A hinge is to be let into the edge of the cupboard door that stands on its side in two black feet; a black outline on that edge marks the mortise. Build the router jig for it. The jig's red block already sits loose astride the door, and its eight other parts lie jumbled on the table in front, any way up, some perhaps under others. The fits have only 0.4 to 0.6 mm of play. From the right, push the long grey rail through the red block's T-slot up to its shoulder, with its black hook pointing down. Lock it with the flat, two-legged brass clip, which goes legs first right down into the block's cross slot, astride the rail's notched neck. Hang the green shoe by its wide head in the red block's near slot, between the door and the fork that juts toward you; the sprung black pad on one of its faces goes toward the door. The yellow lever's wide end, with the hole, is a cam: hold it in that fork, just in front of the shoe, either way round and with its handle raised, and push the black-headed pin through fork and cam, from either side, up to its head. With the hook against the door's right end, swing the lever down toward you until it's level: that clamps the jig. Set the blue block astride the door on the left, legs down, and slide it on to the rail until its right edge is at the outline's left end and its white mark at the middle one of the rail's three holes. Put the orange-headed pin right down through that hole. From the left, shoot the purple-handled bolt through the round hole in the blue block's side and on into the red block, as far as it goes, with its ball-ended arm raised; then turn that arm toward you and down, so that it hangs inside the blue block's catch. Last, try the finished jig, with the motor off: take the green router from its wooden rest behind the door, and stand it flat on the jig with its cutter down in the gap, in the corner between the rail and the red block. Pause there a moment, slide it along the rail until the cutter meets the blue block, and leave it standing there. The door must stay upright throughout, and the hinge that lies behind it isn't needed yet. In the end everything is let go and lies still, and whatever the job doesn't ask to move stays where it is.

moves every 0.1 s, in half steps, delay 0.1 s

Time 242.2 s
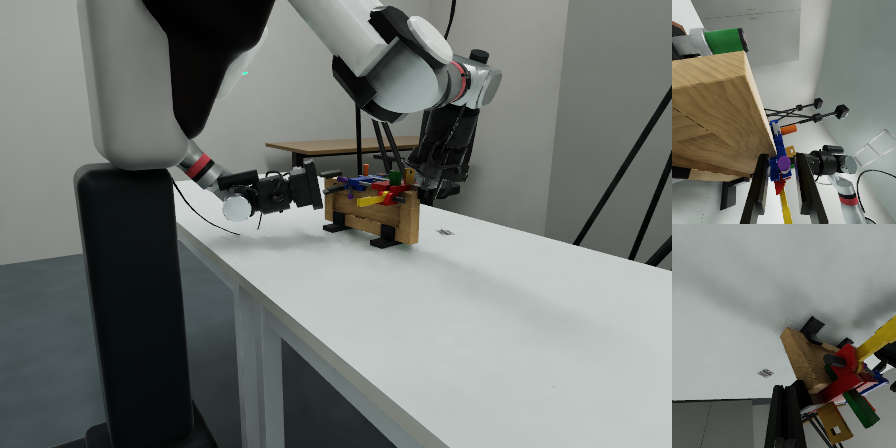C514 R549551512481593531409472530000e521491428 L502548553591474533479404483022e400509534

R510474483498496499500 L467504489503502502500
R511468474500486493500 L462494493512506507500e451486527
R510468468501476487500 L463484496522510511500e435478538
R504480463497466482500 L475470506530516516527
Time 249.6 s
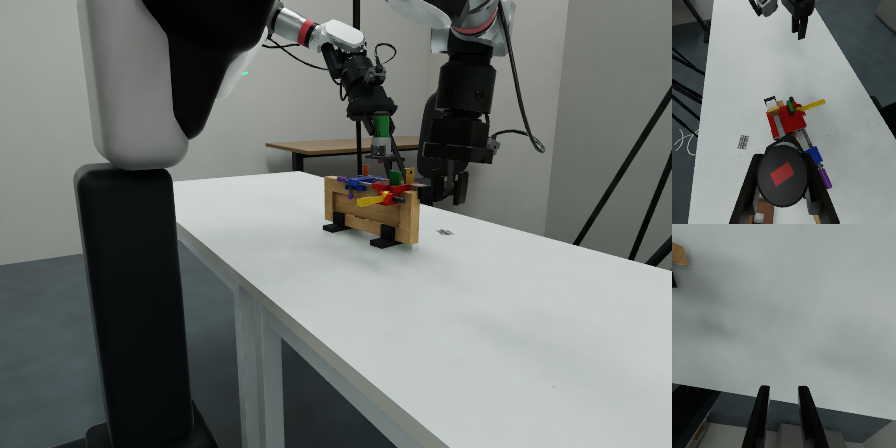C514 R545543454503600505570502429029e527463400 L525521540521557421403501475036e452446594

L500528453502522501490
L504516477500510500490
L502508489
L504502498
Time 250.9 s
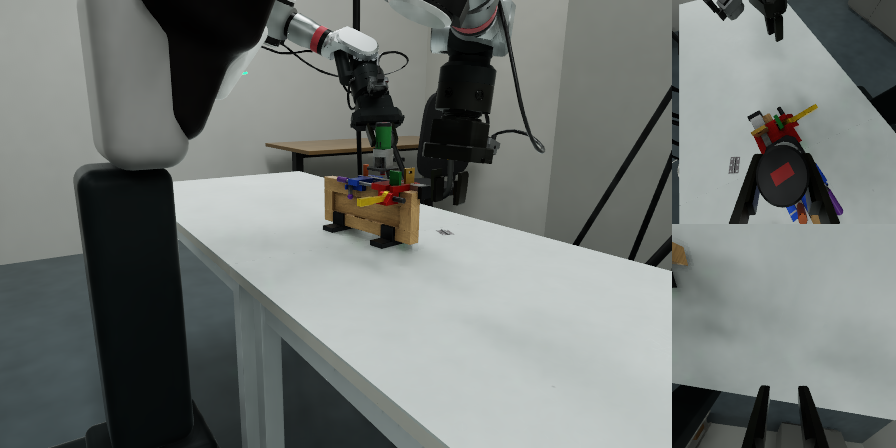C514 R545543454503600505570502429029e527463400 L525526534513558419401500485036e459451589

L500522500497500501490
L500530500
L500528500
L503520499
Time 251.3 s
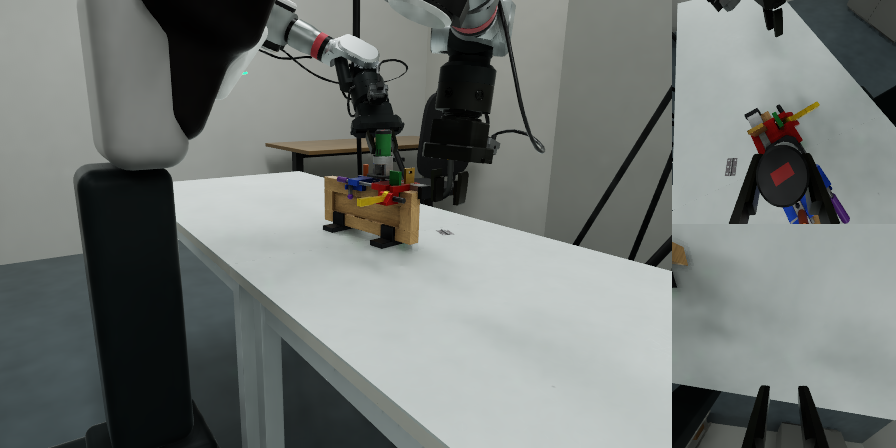C514 R545543454503600505570502429029e527463400 L525531534512557419401500485036e459453588

L505510499
L505504499
L503502499
L503502499
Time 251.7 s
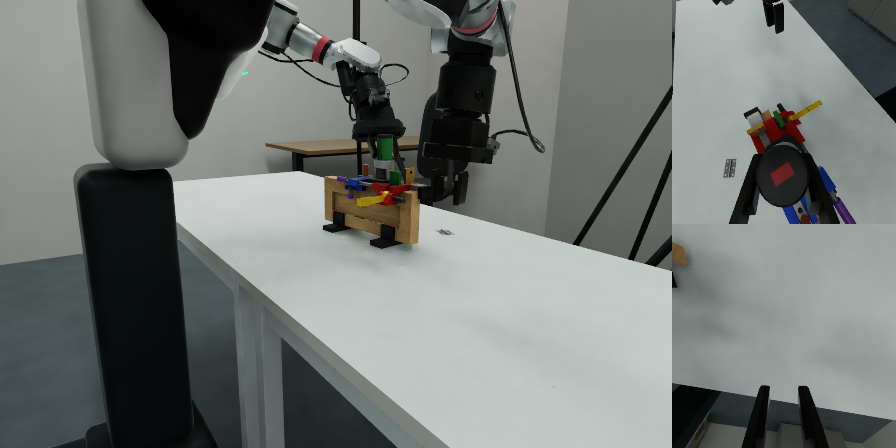C514 R545543454503600505570502429029e527463400 L526532534512557419401499485036e460455587

hold
hold
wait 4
L504502500
L504502500
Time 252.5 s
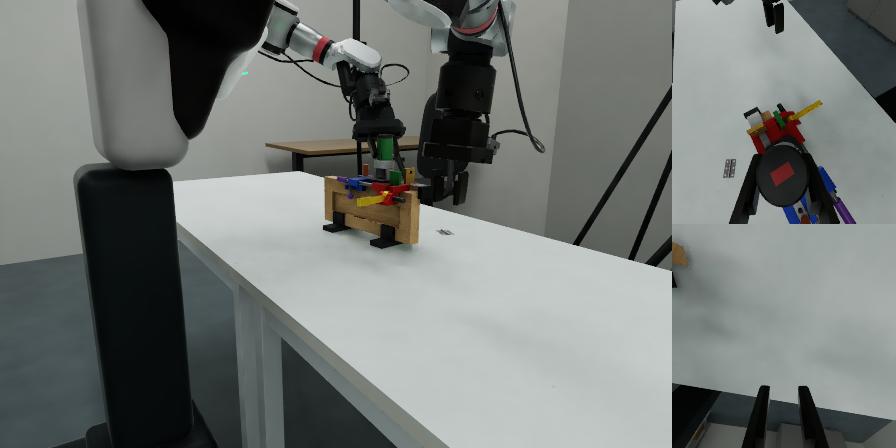C514 R545543454503600505570502429029e527463400 L526532534512557418401499485036e460455587

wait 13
L503502502
L503502502
L505502503
L505502503
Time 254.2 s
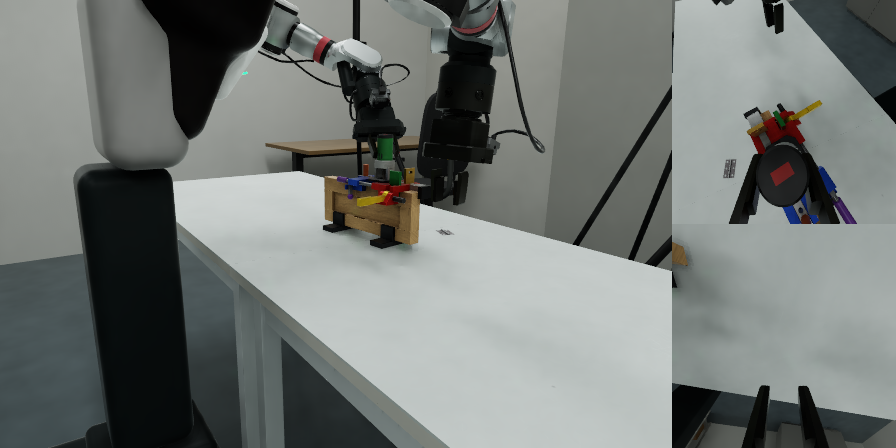C514 R545543454503600505570502429029e527463400 L526532534512557418401499485036e461455587

L504502500
L504502500
L503502502
L503502502
L504502500
L504502500
L503502502
L504502500
L504502500
L503502502
L503502502
L504502500
L504502500
L503502502
L503502502
L504502500
L504502500
L503502502
L503502502
L504502500
L504502500
L503502502
L503502502
L504502500
L504502500
L502502504
L500502507
L495502513
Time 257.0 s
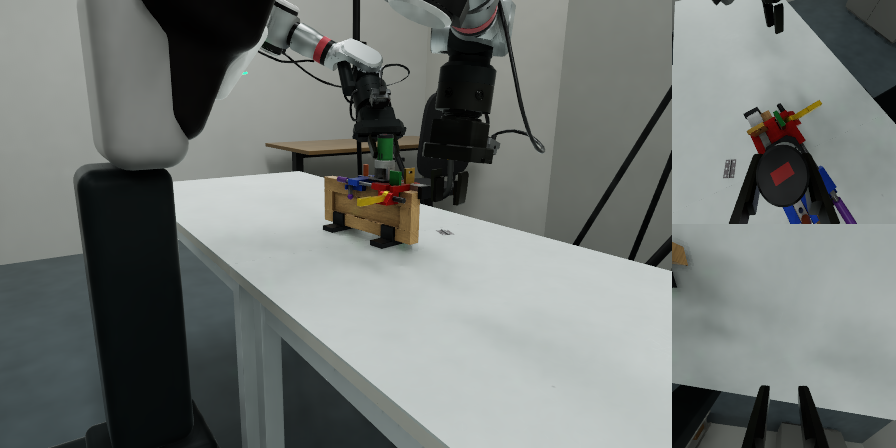C514 R545543454503600505570502429029e527463400 L526532534512556418401499485036e460455587

L488502521
L483502525
L483502525
L483502525
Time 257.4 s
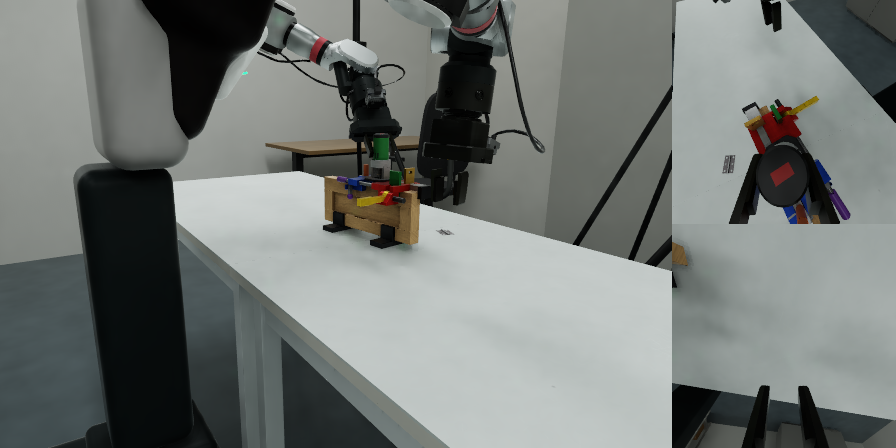C514 R545543454503600505570502429029e527463400 L524532538512556418401500485036e458455589

L484502523
L489502519
L492502514
L495502509
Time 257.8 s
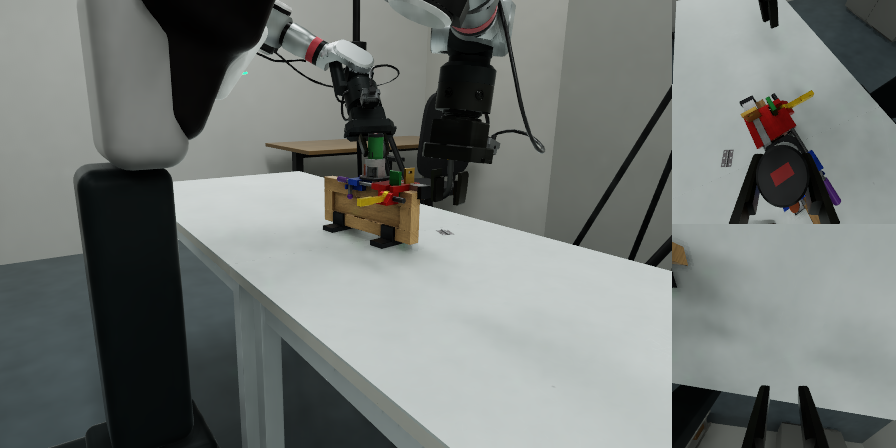C514 R545543454503600505570502429029e527463400 L521532541512556418401500485036e455454591

L496502507
L497502505
L498502503
L500502504
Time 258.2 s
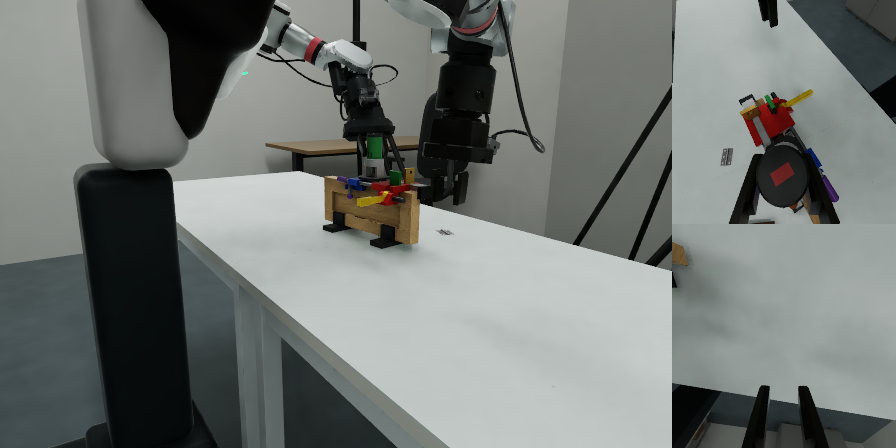C514 R545543454503600505570502429029e527463400 L521532541512556418401500485036e455454591

L500502504
hold
hold
L498502503
L498502503
L498500503
L498500503
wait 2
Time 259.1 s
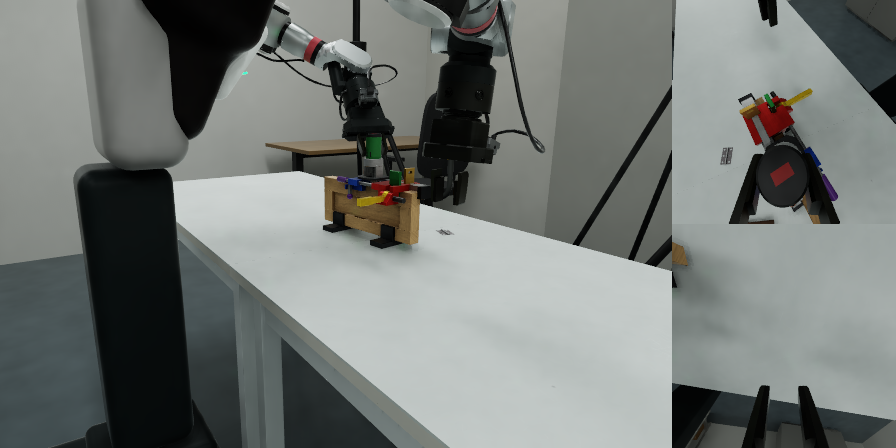C514 R545543454503600505570502429029e527463400 L521532542512557418401500485036e454454591

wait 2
L499500502500500500514
L499500502500500500513
L501500498500500500509
L500500496
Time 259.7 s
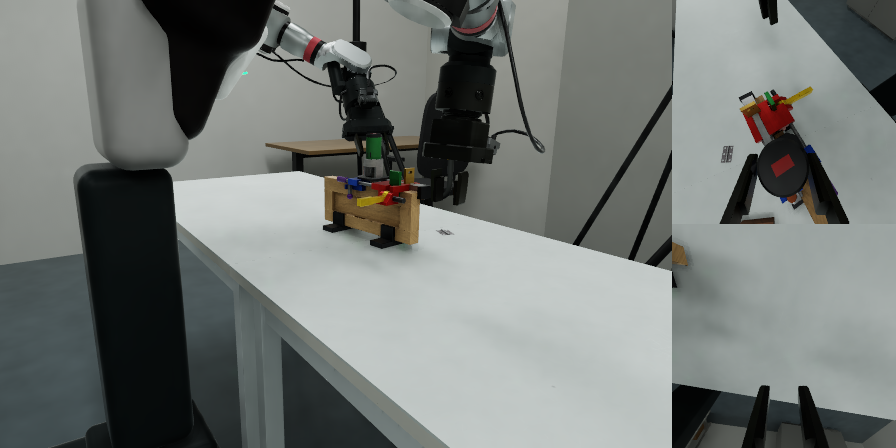C514 R545543454503600505570502429029e527463400 L520532543513557419401500485047e454454592

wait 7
L501498503
L499496506
L497486521
L493476538
L487472553502490504500
L478474559507482509500
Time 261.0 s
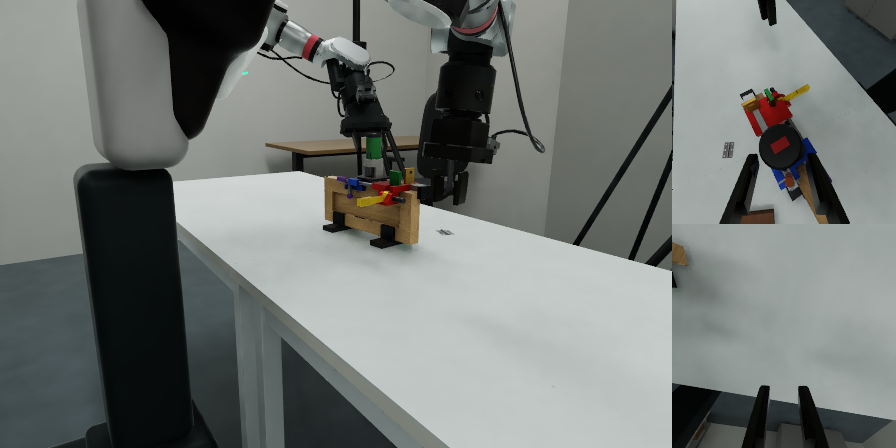C514 R545543454503600505570502429029e527463400 L519528549513558419402498482047e451451594

L463490555510472515500
L452504548514464520500
L444512543516458524500
L445514542516456524500
